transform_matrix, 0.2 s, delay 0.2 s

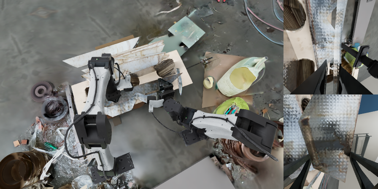R 287 -117 99, 94 5 -35, 35 -12 93, 95. L 306 112 110, -32 1 -95, -95 -4 32, 20. Camera 81 58 892, 25 -9 -96, -36 -93 0
right matrix: 0.000 0.354 0.935 0.287 0.992 -0.121 0.046 -0.117 0.129 0.928 -0.351 0.099; gripper: 0.095
left matrix: 0.034 -0.945 -0.325 0.306 -0.999 -0.039 0.008 0.112 -0.020 0.324 -0.946 0.110; gripper: 0.020

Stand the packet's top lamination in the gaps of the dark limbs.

right matrix: -0.008 0.406 0.914 0.276 1.000 -0.013 0.014 -0.131 0.018 0.914 -0.406 0.076; gripper: 0.070
left matrix: 0.034 -0.945 -0.325 0.306 -0.999 -0.039 0.008 0.112 -0.020 0.325 -0.946 0.110; gripper: 0.021
